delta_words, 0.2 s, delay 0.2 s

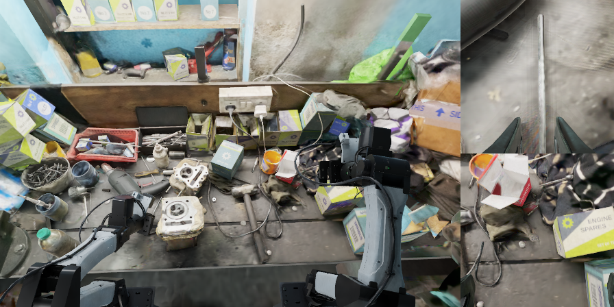R 317 659 384, -2 87 49, 100 1 2, 98. L -289 946 362, 20 82 54, 95 -3 -30, 25. Camera 965, 1 82 57, 100 -1 0

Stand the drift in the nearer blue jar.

R right 0 L right 2 down 6 near 2 tipnear 1 open 1
